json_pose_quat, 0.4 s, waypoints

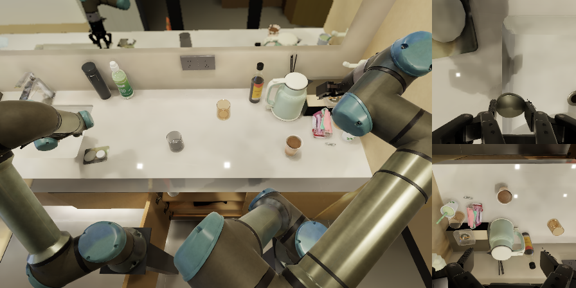R 377 -377 509, 46 0 -89, 2 100 1, 87. L 549 690 47, 28 0 -96, 0 100 0, 41. Camera -114 -45 1078, 50 3 -87, 1 -100 -2
{"right": {"position": [0.377, -0.377, 0.509], "rotation": [0.239, 0.010, 0.971, 0.004], "gripper": 0.087}, "left": {"position": [0.549, 0.690, 0.047], "rotation": [0.139, 0.002, 0.990, 0.001], "gripper": 0.041}}

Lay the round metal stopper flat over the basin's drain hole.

{"right": {"position": [0.377, -0.377, 0.510]}, "left": {"position": [0.606, 0.833, 0.003], "rotation": [0.139, 0.002, 0.990, 0.000], "gripper": 0.001}}
